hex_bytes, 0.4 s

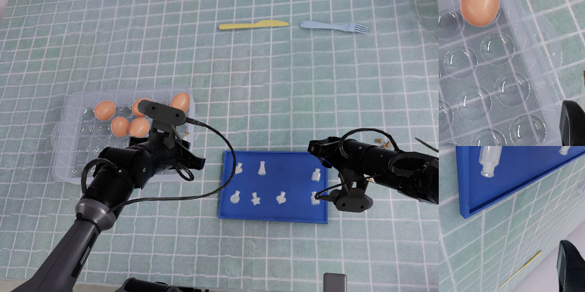R 26 763 311, -63 59 50, -71 -70 -7, 13. L -234 746 332, 13 86 50, 93 7 -37, 14. Camera 863, -19 90 39, 98 21 0

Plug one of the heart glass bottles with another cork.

7AE6EC7CC9CD7E8842DEA7915A07FD8656D8799EA1
